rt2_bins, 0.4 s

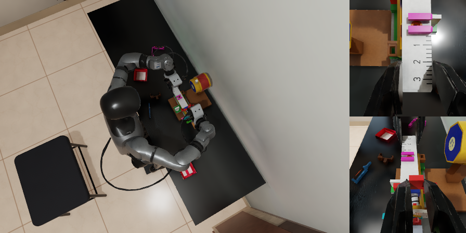R 308 -41 192, -4 88 -46, 100 4 0, 15. L 296 104 147, 2 -55 -84, -100 -4 0, 35. Camera 87 -322 1257, 12 25 -96, 90 -44 0

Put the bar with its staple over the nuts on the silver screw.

0 128 128 128 128 128 128 255 130 125 124 128 129 126 255
